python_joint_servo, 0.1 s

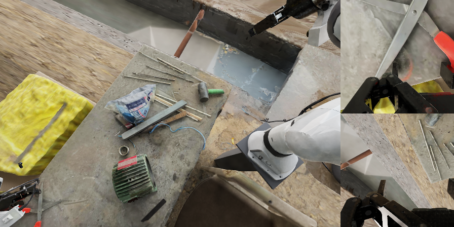R joints -5 -62 -5 -161 -2 126 -11, 346 -486 376, 44 -1 -90, 0 100 -1, 88. L joints 0 14 14 -151 -16 165 19, 404 547 8, 0 0 -100, -13 99 0, 64. Camera 153 -4 756, 28 -19 -94, -56 -83 0
right.servo_j([-0.093, -1.079, -0.088, -2.816, -0.030, 2.198, -0.184])
right.gripper.move(0.088)
left.servo_j([-0.009, 0.253, 0.240, -2.638, -0.275, 2.877, 0.325])
left.gripper.move(0.064)

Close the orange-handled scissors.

left.servo_j([-0.008, 0.199, 0.256, -2.657, -0.210, 2.846, 0.400])
